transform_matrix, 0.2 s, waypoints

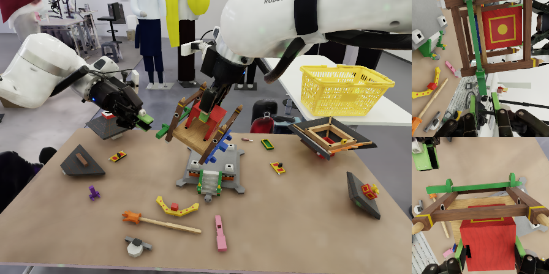R 441 16 281, 14 29 -95, 91 -42 0, 69. L 413 184 256, -38 -84 -39, -17 -35 92, 26. Camera -101 18 577, 82 1 -57, 3 -100 2
right matrix: 0.399 0.907 0.138 0.441 0.857 -0.422 0.295 0.016 0.326 0.001 -0.945 0.281; gripper: 0.069
left matrix: 0.910 -0.166 -0.380 0.413 -0.415 -0.349 -0.840 0.184 0.007 0.922 -0.386 0.256; gripper: 0.026

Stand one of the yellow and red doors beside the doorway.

right matrix: 0.264 0.963 0.053 0.487 0.954 -0.269 0.131 0.006 0.140 0.016 -0.990 0.246; gripper: 0.029
left matrix: 0.964 -0.002 -0.266 0.439 -0.226 -0.534 -0.815 0.215 -0.141 0.845 -0.515 0.222
